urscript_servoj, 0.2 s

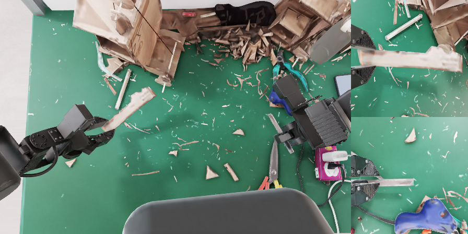R joints -48 -70 74 -118 -119 60 -52, 264 -275 56, 0 0 -100, 44 -90 0, 12. L joints 29 79 -9 -134 46 34 -5, 288 222 70, 34 -45 -82, -80 -60 0, 30. Camera 155 32 870, 20 0 -98, -1 -100 0
servoj([-0.8391, -1.2284, 1.2913, -2.0653, -2.0818, 1.0461, -0.9023]) # right
rq_move(227) # right
servoj([0.5115, 1.3831, -0.1555, -2.3373, 0.7985, 0.5920, -0.0849]) # left
rq_move(185) # left

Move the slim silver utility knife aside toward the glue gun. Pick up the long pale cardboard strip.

servoj([-0.8318, -1.2408, 1.2904, -2.0601, -2.0777, 1.0316, -0.8903]) # right
rq_move(255) # right
servoj([0.4577, 1.3510, -0.2043, -2.3343, 0.7392, 0.5949, -0.1413]) # left
rq_move(255) # left
